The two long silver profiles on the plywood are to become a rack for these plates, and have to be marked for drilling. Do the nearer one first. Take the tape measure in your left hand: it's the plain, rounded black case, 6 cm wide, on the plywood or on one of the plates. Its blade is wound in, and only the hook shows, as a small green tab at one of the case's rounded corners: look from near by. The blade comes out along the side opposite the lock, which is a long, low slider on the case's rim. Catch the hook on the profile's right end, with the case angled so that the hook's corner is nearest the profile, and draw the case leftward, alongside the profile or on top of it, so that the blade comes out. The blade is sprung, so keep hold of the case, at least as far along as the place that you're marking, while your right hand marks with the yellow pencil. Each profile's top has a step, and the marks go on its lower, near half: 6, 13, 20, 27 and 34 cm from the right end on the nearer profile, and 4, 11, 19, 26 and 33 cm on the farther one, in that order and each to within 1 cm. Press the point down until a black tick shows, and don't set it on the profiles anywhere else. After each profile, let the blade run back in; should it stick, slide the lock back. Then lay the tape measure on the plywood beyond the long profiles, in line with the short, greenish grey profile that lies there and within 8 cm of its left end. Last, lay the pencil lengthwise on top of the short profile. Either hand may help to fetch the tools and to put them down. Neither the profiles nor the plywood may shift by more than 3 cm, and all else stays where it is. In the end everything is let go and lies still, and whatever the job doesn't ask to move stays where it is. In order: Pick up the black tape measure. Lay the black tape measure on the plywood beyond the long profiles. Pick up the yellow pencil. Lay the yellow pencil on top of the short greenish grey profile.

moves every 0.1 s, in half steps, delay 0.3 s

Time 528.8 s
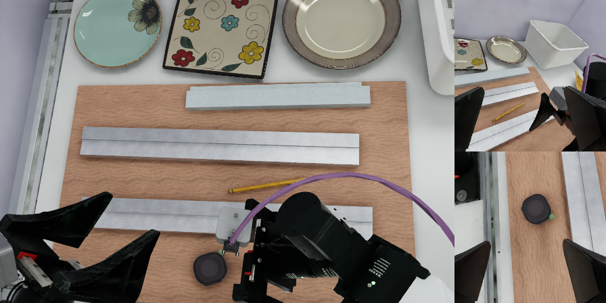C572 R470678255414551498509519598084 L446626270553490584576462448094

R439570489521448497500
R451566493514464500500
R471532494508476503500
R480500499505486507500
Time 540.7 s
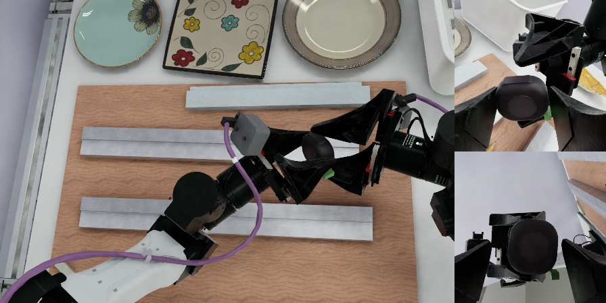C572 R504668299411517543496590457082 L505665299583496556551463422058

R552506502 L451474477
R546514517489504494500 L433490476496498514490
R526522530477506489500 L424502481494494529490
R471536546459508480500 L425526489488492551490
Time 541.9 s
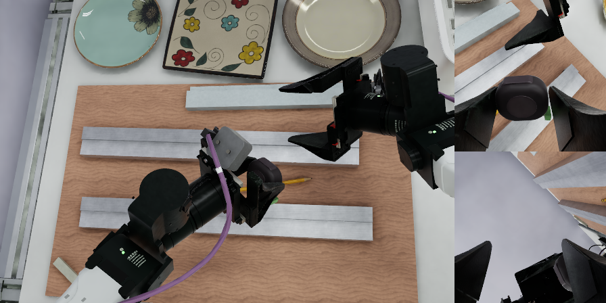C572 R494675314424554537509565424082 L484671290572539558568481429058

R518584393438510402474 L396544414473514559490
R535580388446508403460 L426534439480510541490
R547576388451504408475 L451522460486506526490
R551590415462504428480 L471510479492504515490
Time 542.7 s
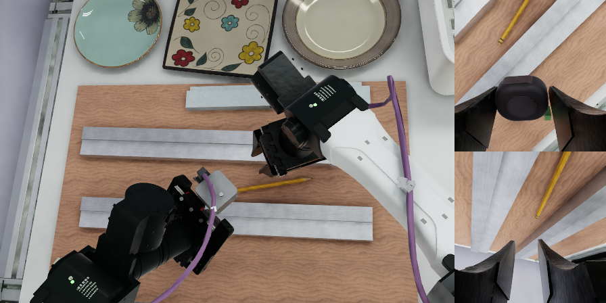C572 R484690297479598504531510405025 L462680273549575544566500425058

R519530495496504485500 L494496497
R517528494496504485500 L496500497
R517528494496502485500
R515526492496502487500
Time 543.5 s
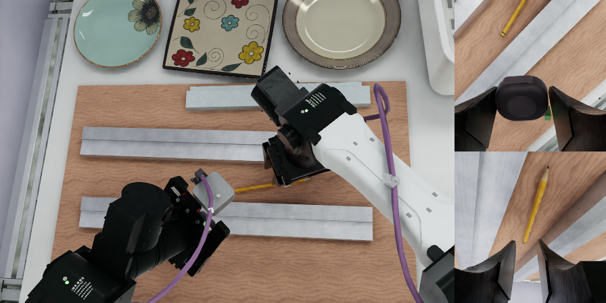C572 R488698295490599500529503404024 L460680272547577542566501425058

R499498494
R499498496
R498498498
R498496500
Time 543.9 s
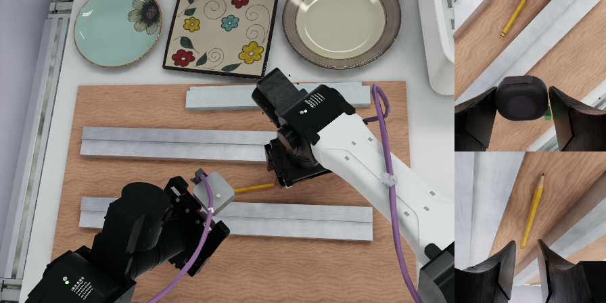C572 R489699295492600499529501404024 L460680272547577542566501425058

R498496500
R496496499
R498496500
R498496502
R498494502
R498494502
R496494501
R504512499500504498500
R513530496503510494500
R513544494503510494500
R510542501505510495500
R497526518510506501500
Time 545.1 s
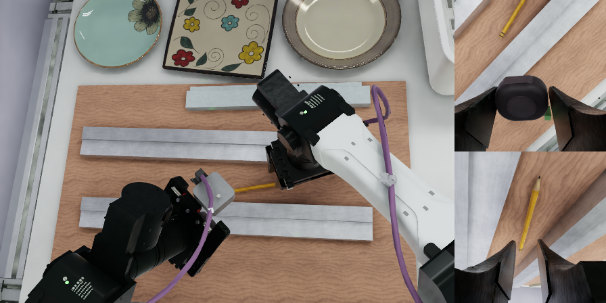C572 R490701294493600497529500404024 L460680272548577542566501425058

R495524523512504502500
R497524518510504501500
R498522516508502499500
R500520512506502499500
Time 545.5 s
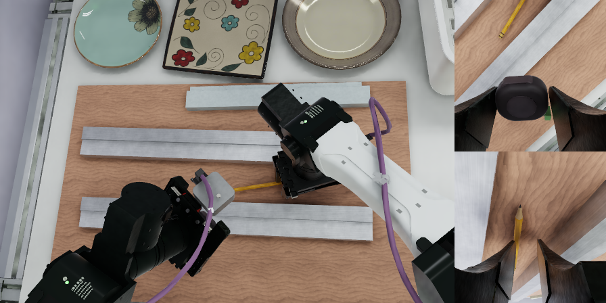C572 R492707291496600495525497403024 L460679272548577542566501425058

R500510512
R500510512
R501510510
R501510510504502499477
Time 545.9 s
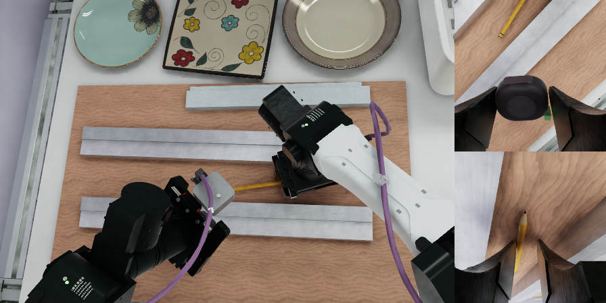C572 R492709292495600497525499403024 L460679272548577543566501425058

R501510510504502499477
R503510508502502498485
R501510506
R501510506
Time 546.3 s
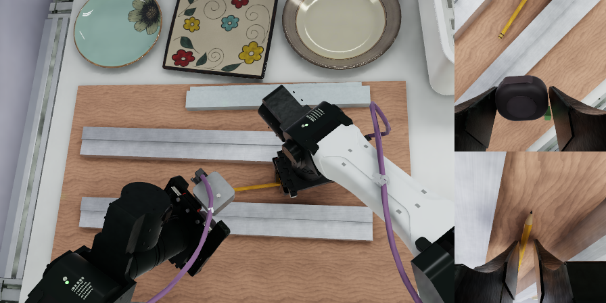C572 R491709292494600498525499403011 L460679272548577543566501425058

R501510506
R501480504
R501452504
R512414504503492496496
R520380503502480498496
R547370495498458498496
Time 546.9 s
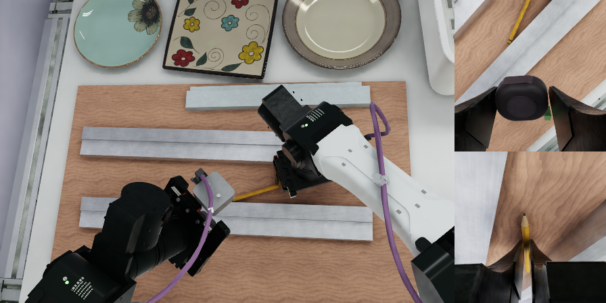C572 R491709293494600499524500403005 L460679272548577543566501425058

R577376485496436497496
R610404482495422495496
R626424482494412497496
R626438484496406499496
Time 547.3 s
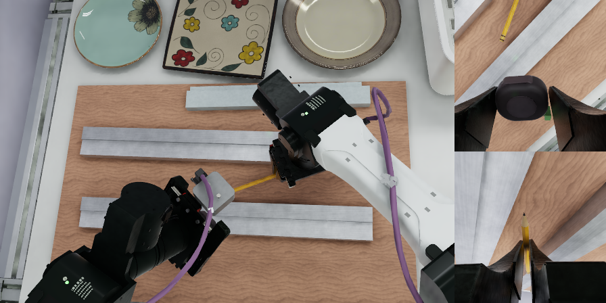C572 R492699296495600502533504406005 L460679272548577543566501425058

R622452482498400500496
R619464477498398500496
R619468477498396500496
R616472483500398502496
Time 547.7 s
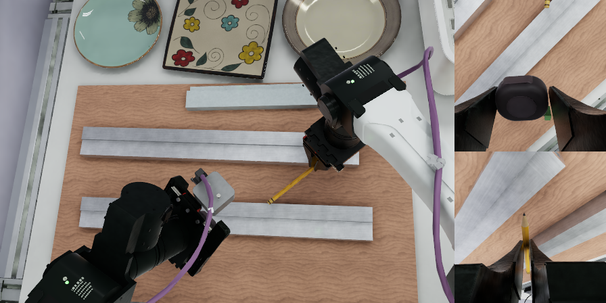C572 R508693298497600500562501422005 L460679272548577543566501425058

R613476488499400504496
R592502491501416504496
R571524496503428505496
R541538498505450507496
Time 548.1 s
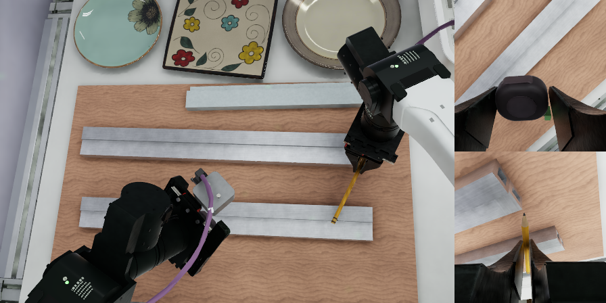C572 R526695296500600496589498455005 L460679272548577543566501425058

R518536505507466507496
R504524513509480509496
R500520514507488507496
R499516510505492507496
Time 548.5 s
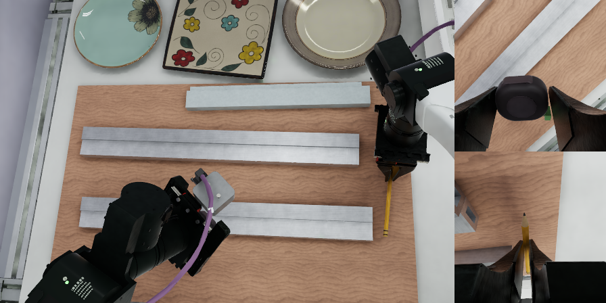C572 R537703294502600493598497483005 L460679272548577543566501425058

R501516504501494506496
R502510498499494506496
R502506498497494506496
R502502498497496506496
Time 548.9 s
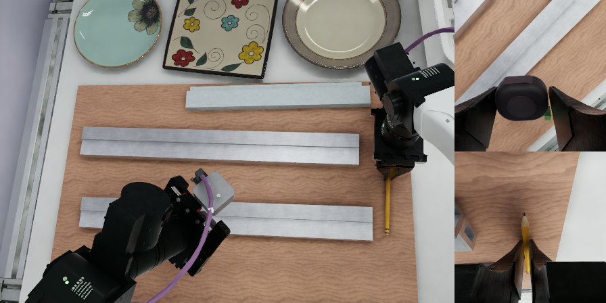C572 R537708296501600498599499487006 L460679272548577543566501425058

R502502498497496506496
R502502498497496506496
R502502498497496506496
R502502498497496504496
hold
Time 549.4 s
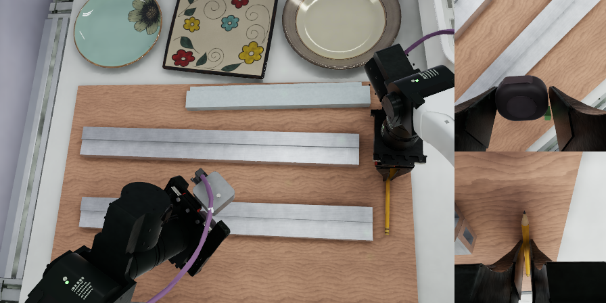C572 R537709296501600498599499488006 L460679272548577543566501425058

hold
hold
hold
hold
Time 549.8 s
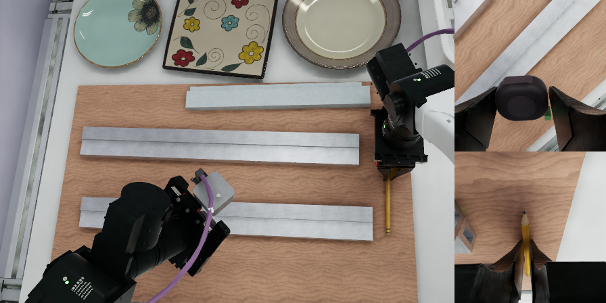C572 R537709296499600498599501489006 L460679272548577543566501425058

hold
R500502498498500500520
R500502498498500500520
R500502498498500500517
R507502495
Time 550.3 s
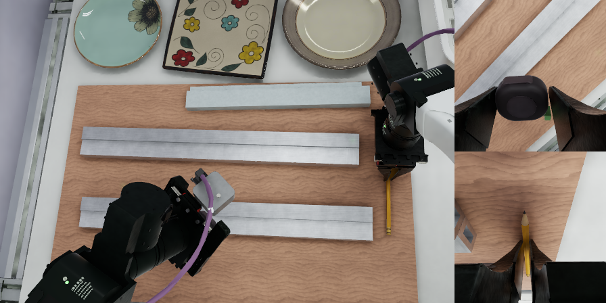C572 R537709296498600497599501490006 L460679272548577543566501425058

R509502495
R509502495
R509502495
R509478495501500496500
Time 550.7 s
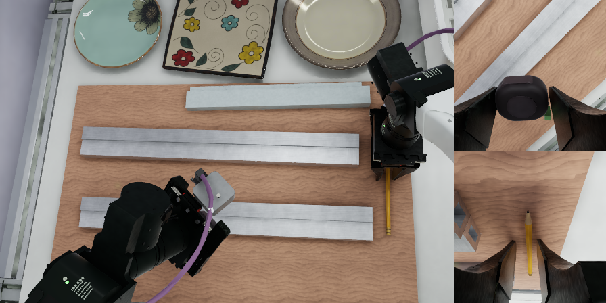C572 R536708296496600498599503490023 L460679272548577543566501425058

R508454497503500494500
R508446501519502495500
R499440506537502497500
R488438512561500501500
R480434523581500500500
R469432544597500502500
R458432563606498506500
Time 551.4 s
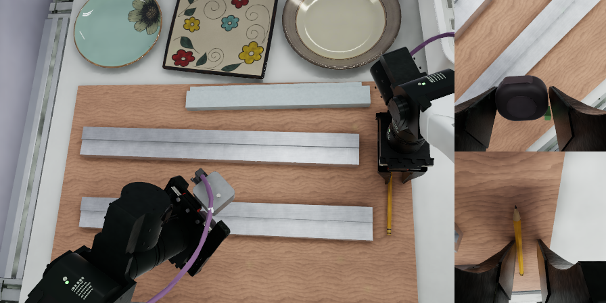C572 R540708293504600500599496490024 L460679272548577543566501425058

R459432571610500508500
R463430575612500508500
R462426577610502510500
R462422577605502512500
